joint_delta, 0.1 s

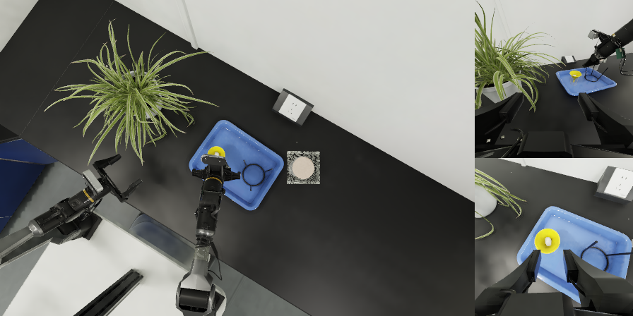R joints 24 119 -99 5 42 -5, 479 -64 154, 52 27 -81, 45 -89 0, 29. L joints -17 63 -17 7 -25 -6, 300 188 196, 91 -32 -25, -33 -94 -1, 96. Camera 441 -170 1126, 10 6 -99, 52 -85 0

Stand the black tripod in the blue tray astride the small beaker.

R455365677546424441508 L500500500500500500501
